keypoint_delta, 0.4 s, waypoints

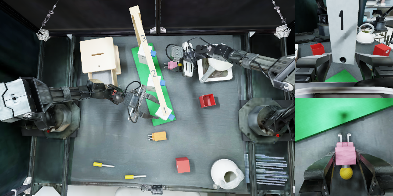R 81 833 255, -63 78 0, 4 3 100, 36. L 9 715 29, 92 13 -36, -36 0 -93, 43. Camera 851, -5 99 11, 100 5 0

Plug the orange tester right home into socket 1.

R501499505500500513500499493 L499500490511499524497498505
